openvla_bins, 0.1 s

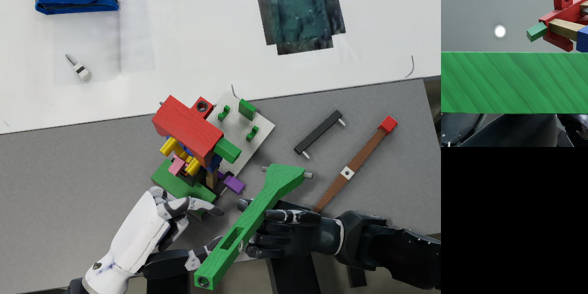R 47 82 778, -37 -12 -92, -91 -13 39, 22, tips 19 94 172, 21 135 189, 2 93 123, -16 98 125, -34 101 121. L -2 98 743, 99 -7 7, -4 -91 -41, 29, tips 11 89 170, 14 140 181, 20 94 118, 37 92 111, 53 94 119. Camera 1018, 0 -27 -96

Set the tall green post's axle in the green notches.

128 128 128 127 128 127 0 128 128 128 128 128 128 128 128 128 128 128 128 128 128 128 128 128 128 128 128 128 75 128 128 128 128 128 128 128 128 128 128 128 128 128 128 128
